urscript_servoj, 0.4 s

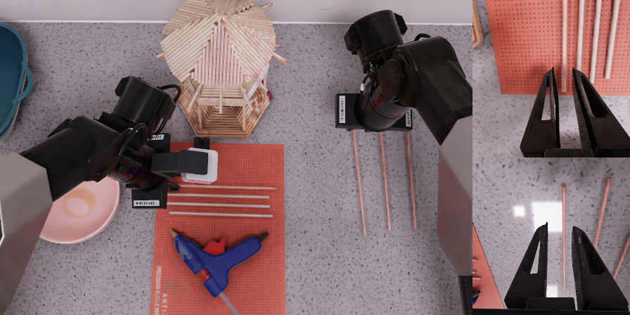R joints 17 139 -130 66 0 19, 448 -194 65, 9 4 -99, -3 -100 -4, 19. L joints -28 127 -89 33 -12 64, 368 89 39, 6 -34 -94, -100 3 -8, 17. Camera 149 7 857, 30 -2 -95, 0 -100 2
servoj([0.2961, 2.4346, -2.2680, 1.1483, -0.0079, 0.3293]) # right
rq_move(203) # right
servoj([-0.4927, 2.2105, -1.5533, 0.5698, -0.2095, 1.1181]) # left
rq_move(211) # left

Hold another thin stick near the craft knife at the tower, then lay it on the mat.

servoj([0.2984, 2.4583, -2.2678, 1.1424, -0.0342, 0.2648]) # right
rq_move(201) # right
servoj([-0.4983, 2.1939, -1.5670, 0.5810, -0.2080, 1.1173]) # left
